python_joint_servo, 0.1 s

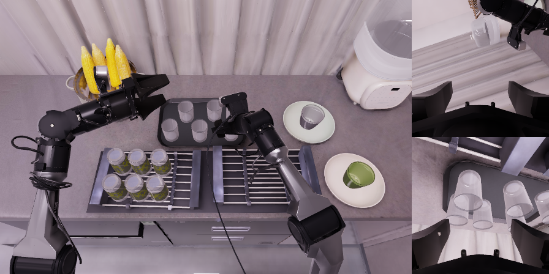R joints 24 113 -112 -2 59 8, 478 -91 156, 54 18 -82, -30 95 1, 84. L joints -4 95 -111 -71 61 -11, 392 92 423, 50 -86 -9, 22 23 -95, 85. Camera 10 -11 859, 51 1 -86, -1 -100 -1
right.servo_j([0.426, 1.977, -1.962, -0.039, 1.034, 0.131])
right.gripper.move(0.084)
left.servo_j([-0.070, 1.656, -1.935, -1.238, 1.060, -0.185])
left.gripper.move(0.085)

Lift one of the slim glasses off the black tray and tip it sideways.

right.servo_j([0.404, 2.005, -1.972, -0.052, 1.051, 0.142])
right.gripper.move(0.086)
